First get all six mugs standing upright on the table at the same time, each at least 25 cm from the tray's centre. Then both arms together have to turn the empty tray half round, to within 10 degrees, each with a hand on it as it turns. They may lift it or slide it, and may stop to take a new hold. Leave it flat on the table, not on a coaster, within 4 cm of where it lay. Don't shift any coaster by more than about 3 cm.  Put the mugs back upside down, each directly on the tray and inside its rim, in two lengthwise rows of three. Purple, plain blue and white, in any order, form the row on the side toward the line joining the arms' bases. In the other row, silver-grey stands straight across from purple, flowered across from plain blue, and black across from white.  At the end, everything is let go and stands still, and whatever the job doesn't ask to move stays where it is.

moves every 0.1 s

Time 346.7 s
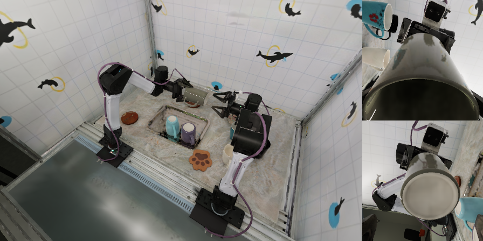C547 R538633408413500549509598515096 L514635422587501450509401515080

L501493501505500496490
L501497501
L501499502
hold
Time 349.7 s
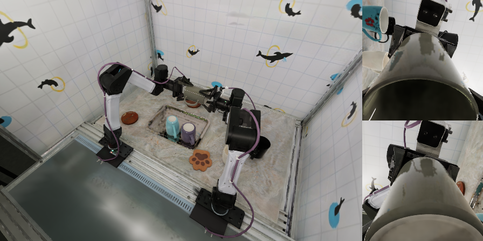C547 R523633417413501549510598516078 L514633422587500451506401510083

R497502501 L499502497499500501513
R501496499 L498502499
R503495499 L499501499
R503495499 L498501500
R513496493502503499490 L490501505
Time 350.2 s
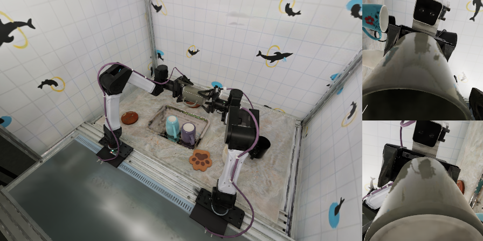C547 R521635417413501549510598515078 L514633422587500450507401511096

R523497487502504498490 L481501510
R519502487500511491490 L473501515
R514505488498518485490 L467500520
R504508490494519477490 L467498519
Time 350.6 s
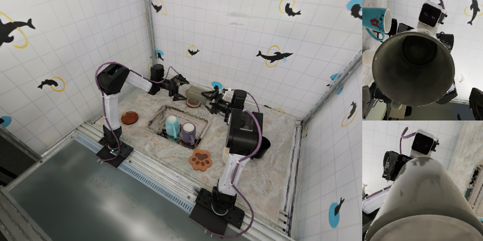C547 R527635416420508560521597515078 L508633426588500453507401512096

R499514492491518471490 L469499514501503499500
R496520492487513466490 L479503506500504500500
R497519493486508463490 L487505501499504500500
R500512491486503461490 L493504498499504500500
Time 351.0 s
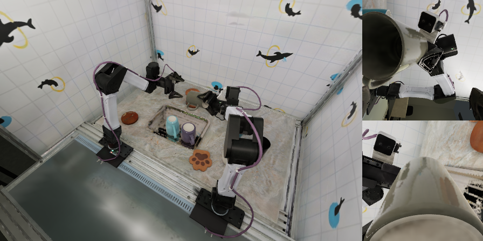C547 R525642417434534567548588502078 L502632429588500453506401511096

R502506488487499461490 L494504499499503500500
R501504485487494462490 L495505501499503501500
R500507484485491463490 L496507501498502502500
R499514484482487464490 L497507502498501502500
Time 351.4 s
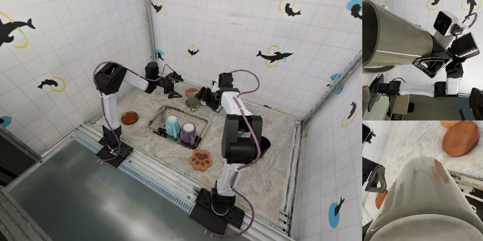C547 R525640417453562562578562497078 L502631428587499451505401510096

R500522483479486465490 L498507503
R501524480478484467490 L499506503
R503521478477483468490 L500505502
R503516478478481469490 L501504502
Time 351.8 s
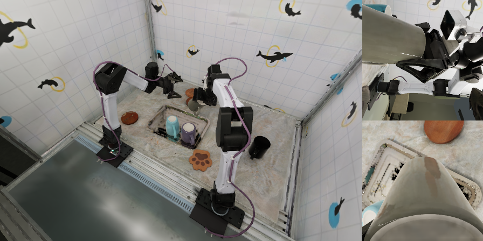C547 R524645418474586544596527505078 L501632428587500451506401511096

R503513477478480470490 L501503501
R504521476476480472490 L501503501
R505529474474481474490 L501502501
R506543475474486481490
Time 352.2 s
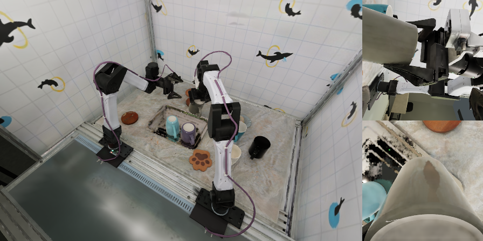C547 R522650419491595529597503522078 L501633428587500451506401511096

R507552476474491487490
R508549477477496492490
R507542481481499495490
R504523482487500497490
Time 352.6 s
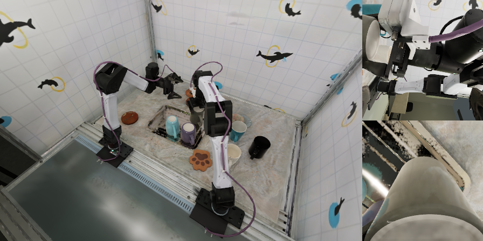C547 R523666418498599512596499528078 L501633428587500451507401512096

R503508483491500498490
R503501482492501499490
R503501482492501499490
R502501482492501499490
R502500482492501499490
R502500484493501499490
